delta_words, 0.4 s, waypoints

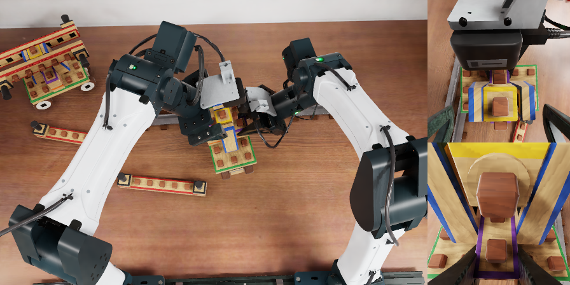R 55 721 311, -79 59 -18, -23 -1 97, 31. L 1 642 301, 54 83 13, 22 0 -97, 88. Camera 898, -1 94 35, 100 1 0

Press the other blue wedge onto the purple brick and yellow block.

R close 31 L right 7 down 7 near 1 tipaway 0 open 1
